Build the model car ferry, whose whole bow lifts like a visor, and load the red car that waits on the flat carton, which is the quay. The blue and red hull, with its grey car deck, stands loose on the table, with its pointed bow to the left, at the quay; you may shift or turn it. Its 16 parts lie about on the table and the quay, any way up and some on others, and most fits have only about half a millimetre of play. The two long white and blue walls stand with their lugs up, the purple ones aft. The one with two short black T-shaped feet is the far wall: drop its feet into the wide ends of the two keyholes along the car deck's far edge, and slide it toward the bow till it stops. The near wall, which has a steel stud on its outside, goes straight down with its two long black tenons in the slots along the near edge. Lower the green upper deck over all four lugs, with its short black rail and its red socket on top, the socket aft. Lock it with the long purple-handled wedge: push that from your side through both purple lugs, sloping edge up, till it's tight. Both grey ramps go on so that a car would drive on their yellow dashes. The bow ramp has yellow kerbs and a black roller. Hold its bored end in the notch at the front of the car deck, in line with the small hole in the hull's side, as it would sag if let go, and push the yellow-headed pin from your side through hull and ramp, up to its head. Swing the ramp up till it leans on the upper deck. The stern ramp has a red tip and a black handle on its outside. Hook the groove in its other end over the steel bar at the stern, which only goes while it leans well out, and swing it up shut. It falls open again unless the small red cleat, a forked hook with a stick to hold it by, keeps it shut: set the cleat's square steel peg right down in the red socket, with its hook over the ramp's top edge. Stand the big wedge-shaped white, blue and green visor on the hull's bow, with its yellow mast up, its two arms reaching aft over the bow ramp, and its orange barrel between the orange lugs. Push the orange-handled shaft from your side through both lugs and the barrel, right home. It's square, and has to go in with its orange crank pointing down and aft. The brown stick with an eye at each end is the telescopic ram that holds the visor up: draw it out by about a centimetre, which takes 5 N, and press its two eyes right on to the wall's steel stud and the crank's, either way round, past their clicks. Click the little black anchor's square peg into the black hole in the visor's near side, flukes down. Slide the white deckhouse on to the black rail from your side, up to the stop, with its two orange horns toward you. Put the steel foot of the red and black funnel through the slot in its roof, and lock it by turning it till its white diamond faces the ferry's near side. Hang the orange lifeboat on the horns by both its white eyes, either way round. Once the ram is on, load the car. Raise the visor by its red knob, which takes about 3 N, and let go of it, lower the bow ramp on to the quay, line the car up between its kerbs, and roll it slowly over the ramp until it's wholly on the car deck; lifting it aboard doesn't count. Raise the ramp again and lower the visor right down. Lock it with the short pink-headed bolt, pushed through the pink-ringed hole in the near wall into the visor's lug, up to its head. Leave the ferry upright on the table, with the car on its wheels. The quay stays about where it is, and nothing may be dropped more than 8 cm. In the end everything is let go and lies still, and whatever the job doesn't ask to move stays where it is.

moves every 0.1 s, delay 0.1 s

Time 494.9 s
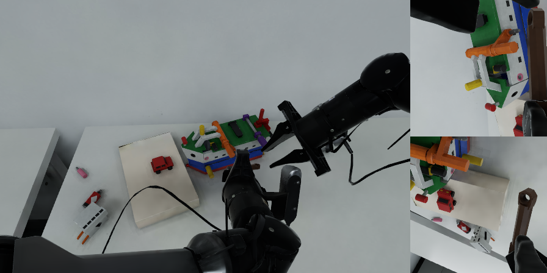C547 R526599328438578504534532412028 L509604325494550586492586450008

R489508501
R489508500
R491506500
R494504500
R495502500
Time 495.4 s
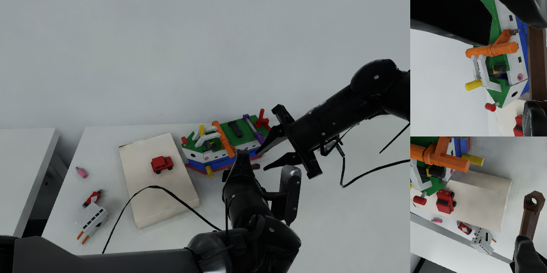C547 R524601328438578504534532412028 L509604325494550586492586450008

R496502500
R495502500
R495502500
R496502500
R498501500
hold
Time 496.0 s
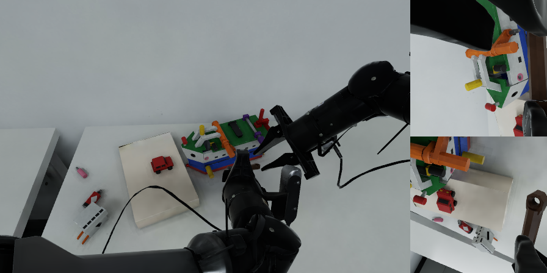C547 R523602328437577504533532411028 L509604325494550586492586450008

hold
hold
R495506501
R491511501
R491512501
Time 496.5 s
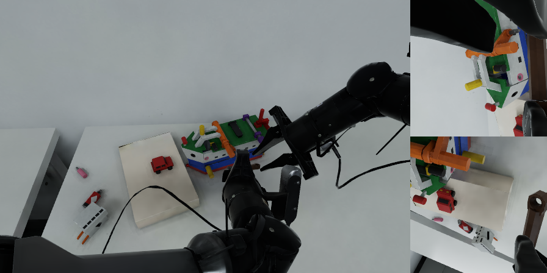C547 R522603328437577504533532411028 L509604325494550586492586450008

R492511501
R493508502
R493507502
R495504501
R496504500
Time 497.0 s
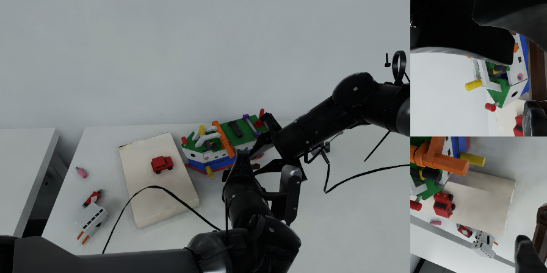C547 R518607329437577504534532411028 L509604325494550586492586450008

R496505501
R495506501
R495506501
R497504500
R499502500
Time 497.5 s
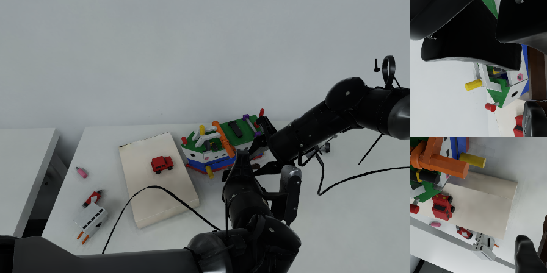C547 R517609329437577504534532411028 L509604325494550586492586450008

hold
hold
hold
R500500500500501500473
R500500500500501500473
R500499500500500500486
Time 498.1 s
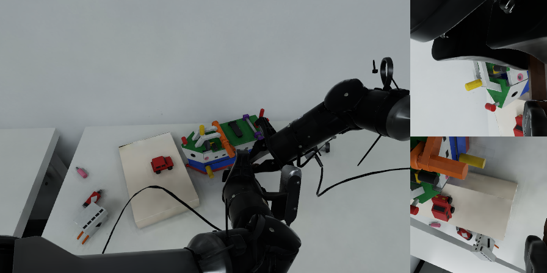C547 R516609329437577504533532411012 L509604325495550586492586450008

R500499500500500500490
R500499500500500500490
R500499500500500500490
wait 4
R502500501 L498500501
R505501503 L497500501
R505501503 L497500501
R506502503 L496500501
R508502504 L496500501
R509503504 L496500500
R510503505 L496500500
R511504505 L496501500
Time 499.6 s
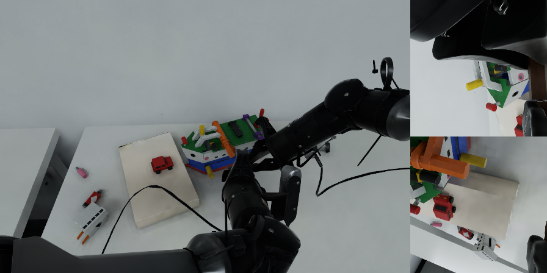C547 R516609329436577504533532411011 L509604325495550587491586450008

R511504505 L496501500
R511504505 L496501500
R511504505 L496501500
R511504505 L496501500
R511504506 L496501500
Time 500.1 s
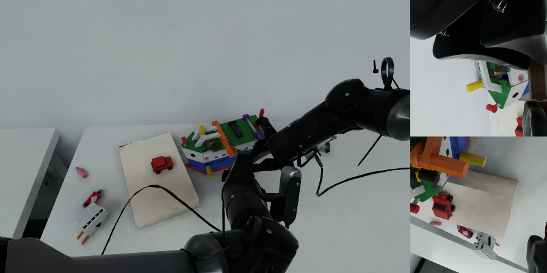C547 R516609329436577503533532411011 L509604325496550587491586450008

R511504506 L496501501
R510503505 L496501501
R509503505 L496501501
R508503505 L496500501
R508503505 L496500501
R508503505 L496501501
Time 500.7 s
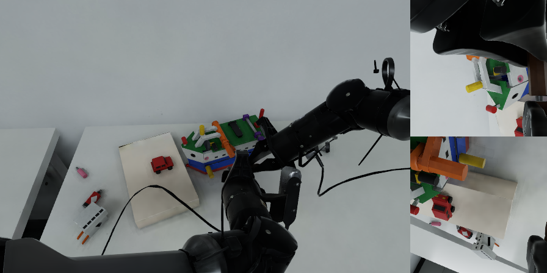C547 R517610329436577503533532411011 L509604325497550587491586450008

R507502504 L496500501
R506502503 L496500501
R506502503 L496500501
R507502504 L496500501
R506502503 L495500500
R506502503 L495500500
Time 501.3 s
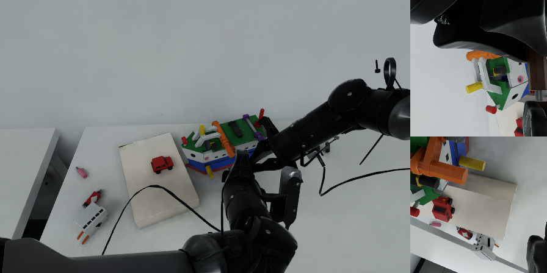C547 R518610329436577503533532411011 L509604325497550587491586450008

R505502503 L495500499
R505502503 L495500500
R504502502 L495500500
R504501502 L496500500
R504501502 L496500500
R504501502 L496501500
R504501502 L496500500
R504501502 L496500500
R504501503 L496501500
R504501502 L496500500
R504501503 L496501500
R502501502 L498501501
R500500501 L499501501
R499500500 L500501501500499500493
R498500499 L501501502
R498500499
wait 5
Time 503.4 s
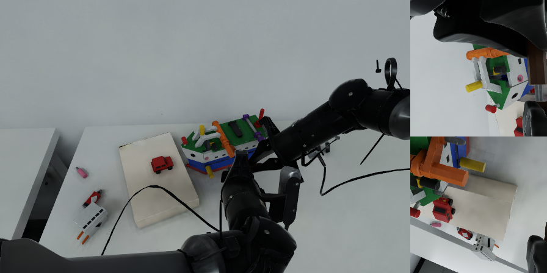C547 R518610330436577503533532411011 L509604325497550587492586450008

R498500499
hold
hold
hold
hold
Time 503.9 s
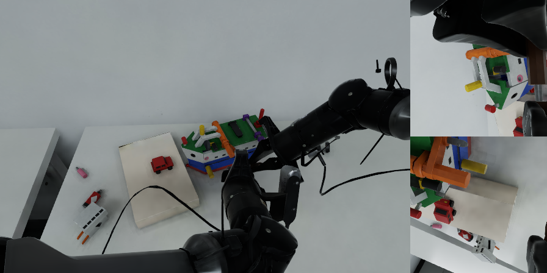C547 R518610330436577504533533412011 L509604325496550586492586450008

L500499500500501501514
L500499500500501501511
L501500500500501501508
R498497499 L505501497
R498497499 L506501497499503499500
R498498499 L506501498
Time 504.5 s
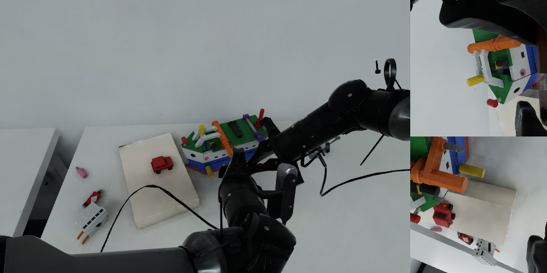C547 R519611330437578505532531411011 L507604326494549587492586450018

R499498500 L505501498
R499498500 L504501498
R499498500 L503494488
R499498500 L502488477
R500499501504494497490 L500475474500499499500
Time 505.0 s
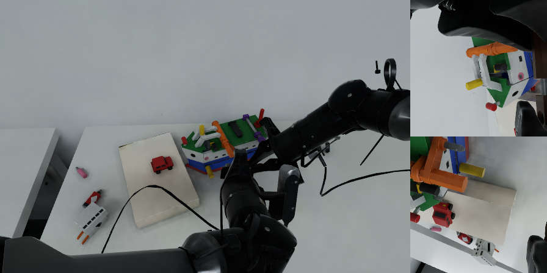C547 R519611330437578505533532411011 L510603323497550586492586450018

R501500501507489493490 L494466478500497499500
R502501501510485490490 L480475485498492493500
R504503501512483488490 L468486489496488487500
R505505501512483487490 L461499490495485483500
R505506501512483486490 L459506490495484482500
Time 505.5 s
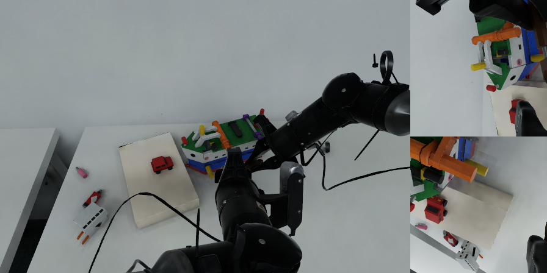C547 R519610330445583505551539423011 L503594316495553584506585447018

R505505502512483486490 L459508491495484481500
R505505502512482486490 L461508491494484480500
R506504503513482486490 L462507491494484480500
R506505503513483486490 L462507491494485480500
R506505503513483486490 L462508490494485480500
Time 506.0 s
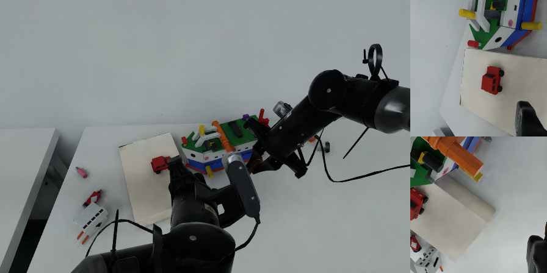C547 R520611330457590507572539443011 L488596313492560579535576446018

R506503504513483486490 L463508490495485480500
R505501506515483486490 L463508490495485479500
R505500508515483487490 L463508490494485479500
R505499508515483487490 L464508490494485479500
R505500508515483487490 L464508490494485480500
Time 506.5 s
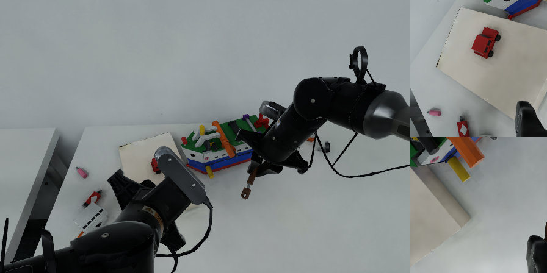C547 R522613330472595514591531471011 L470598309493568573568557453018

R505501508515483487490 L464508490494485480500
R505502507514483487490 L465508490494485480500
R504503507513482486490 L465508490494486481500
R504503508513482486490 L465508489495486481500
R504503508513482486490 L467508490495487481500
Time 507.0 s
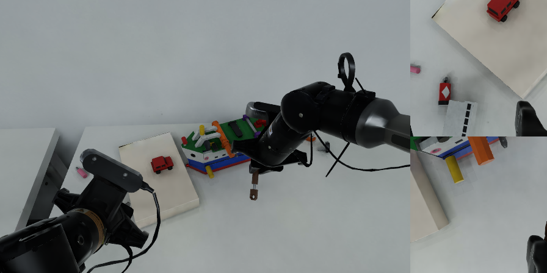C547 R523613332483596524598518499011 L454600306497575566589532468018

R504504508513481486490 L468507490495488481500
R503504509512481487490 L472506491496489483500
R503504509512481487490 L475505492497491485500
R502504509512481486490 L479505493497492486500
R502504509512481486490 L481504494497493487500
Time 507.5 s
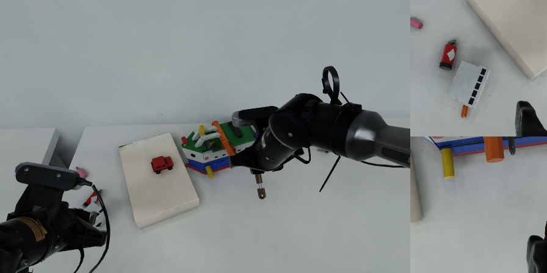C547 R524615334492594534597499525011 L441603302503579561598508484018

R501504510511481486490 L489502497499496491500
R501505510511480486490 L496502498499499495500
R501506510510480486490 L501503497
R501508510509480485490 L501503497
R500509510509480485490 L501503497
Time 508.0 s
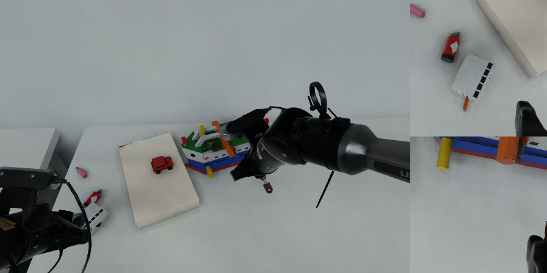C547 R524616336498590544587480546011 L438603302507579561599501486018

R499510510509480485490 L501503498
R499510510508480485490 L501502498
R498510510508480485490
R498511510507480484490
R498511510507480484490
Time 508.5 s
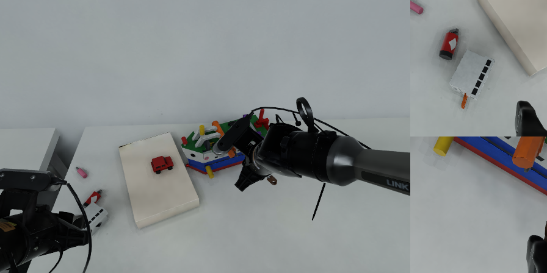C547 R524619340502584554564457564011 L438603301508580560599500487018

R498512510507480484490
R498511510507480485490
R497511509507480485490
R497511509506480484490
R496512509506479484490
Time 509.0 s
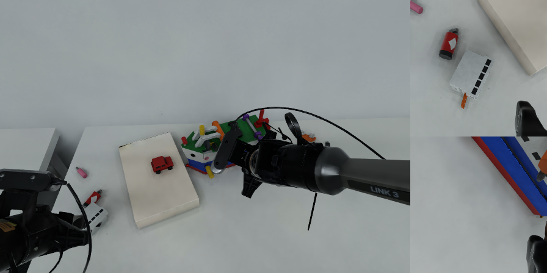C547 R524622344503579562535441573011 L438603301508580560599500487018

R497512509506479484490
R497512509506480484490
R498512510506480484490
R498512509506480484490
R498512509506480484490
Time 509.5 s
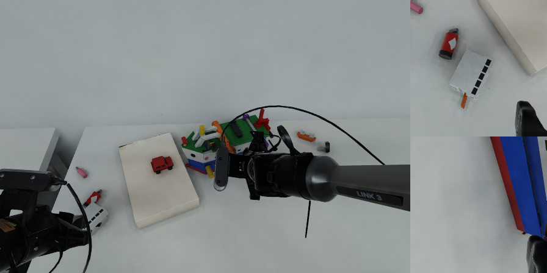C547 R523624347502574568505432573011 L438603301508579560599500487018

R499509509505486489490
R500507510503491493490
R501506510501495496490
R502505511500497497490
R501503512501497498490
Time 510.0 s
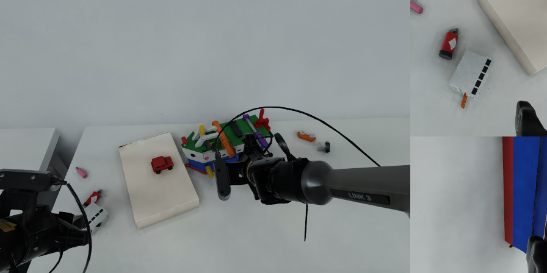C547 R522627349499570571485430569011 L438603301508579560599500487018

R500502509
R500503506
R500502505
R500502504
R500502504
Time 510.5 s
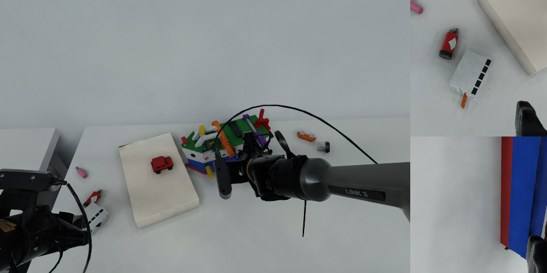C547 R522627351498570571482430569011 L438603301508579560599500487018

R501502504
R501501504
R501501502
hold
hold
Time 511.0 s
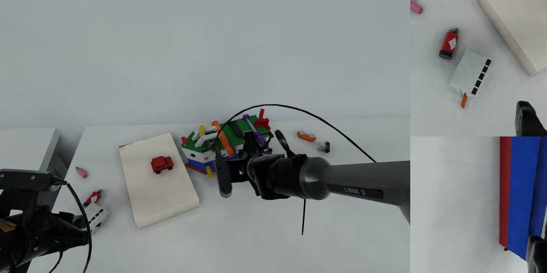C547 R522627352498570572483429568011 L438603301508580560599500487018

hold
R500500502
R500500504
R501500505
R501500504
R501501502
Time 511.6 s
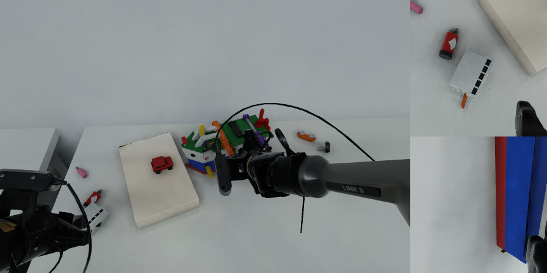C547 R522627353498569572483429568011 L438603301508580560599500487018

hold
hold
hold
hold
hold
hold
